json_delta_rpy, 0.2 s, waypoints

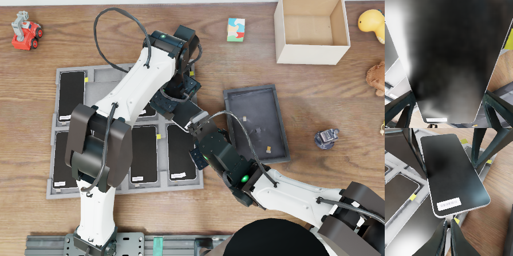R 279 17 91, 68 45 -58, 55 -84 0, 7. L 354 65 93, -9 -6 -99, 77 -64 -3, 76. Camera 18 15 885, 33 1 -94, 0 -100 -2

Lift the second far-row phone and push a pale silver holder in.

{"right": {"position": {"x": 1.3, "y": -0.6, "z": 1.1}, "rotation": {"roll": 0.4, "pitch": 0.4, "yaw": 2.8}, "grip": 0.00}, "left": {"position": {"x": 1.0, "y": -0.9, "z": -0.8}, "rotation": {"roll": -0.2, "pitch": -0.4, "yaw": 0.4}, "grip": 0.66}}
